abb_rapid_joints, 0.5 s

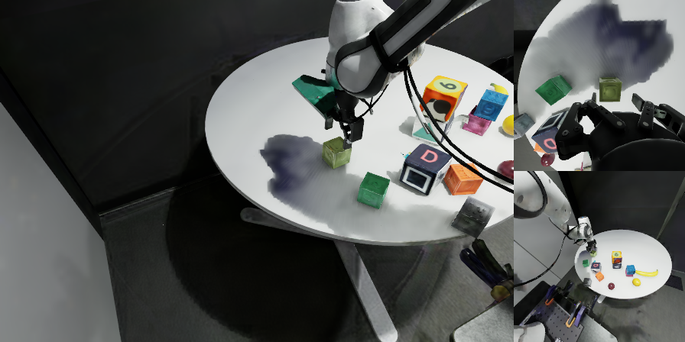R joints 3 57 8 -88 -13 145 111, 675 129 74, 1 0 -100, 100 -4 1, 83. Camera 149 559 649, 65 -25 -72, -43 -90 -7
MoveAbsJ [3.4,57.4,8.2,-87.9,-13.0,144.9,111.3], vmax, fine, tool0;
g_MoveTo 82.6;

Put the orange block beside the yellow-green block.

MoveAbsJ [-1.9,38.5,7.6,-113.5,-10.3,151.1,113.0], vmax, fine, tool0;
g_MoveTo 81.9;
